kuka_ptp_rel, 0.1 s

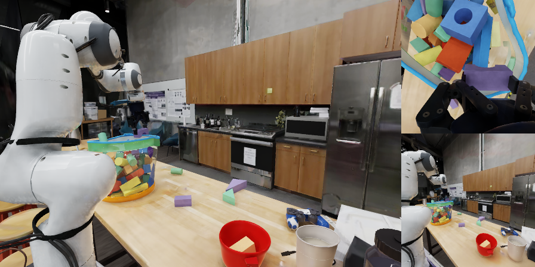R joints 28 8 5 -100 -3 113 117, 536 331 308, 11 1 -99, 99 12 11, 72. Camera -175 -472 459, 84 51 -16, 51 -86 -3

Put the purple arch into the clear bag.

PTP_REL {A1 0.09, A2 0.49, A3 -0.01, A4 -0.45, A5 -0.09, A6 0.83, A7 0.62}
GRIP(31.1)
